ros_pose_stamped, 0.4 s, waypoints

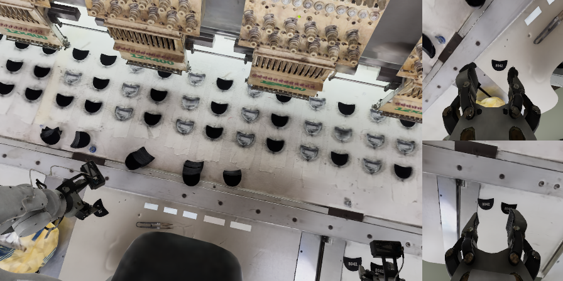R 219 -480 84, 42 7 -91, 18 -98 0, 63. L 242 318 85, 28 -24 -93, -67 -74 -1, 63. Camera 180 -44 1194, 26 6 -96, 21 -98 0
right_pose: {position: {x: 0.2190, y: -0.4803, z: 0.0841}, orientation: {x: -0.972, y: -0.086, z: -0.217, w: 0.017}}
right_gripper: {position: 0.0631}
left_pose: {position: {x: 0.2419, y: 0.3181, z: 0.0855}, orientation: {x: 0.916, y: -0.354, z: 0.178, w: 0.065}}
left_gripper: {position: 0.0629}

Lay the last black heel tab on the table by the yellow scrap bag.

finished: true
